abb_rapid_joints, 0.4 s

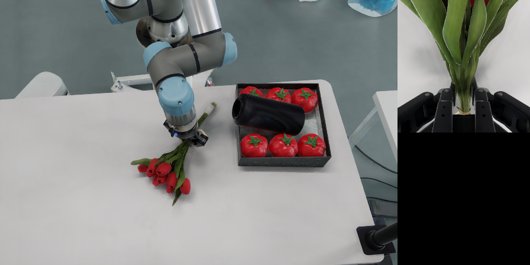R joints 136 -106 -117 -52 96 51, 406 276 28, -14 2 -99, -10 -99 0, 22. Camera 834 496 973, -44 -19 -88, -41 91 1
MoveAbsJ [136.3,-106.5,-116.9,-51.7,96.4,50.6], vmax, fine, tool0;
g_MoveTo 22.3;

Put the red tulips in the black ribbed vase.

MoveAbsJ [134.6,-103.2,-118.2,-53.9,96.2,48.8], vmax, fine, tool0;
g_MoveTo 0.2;
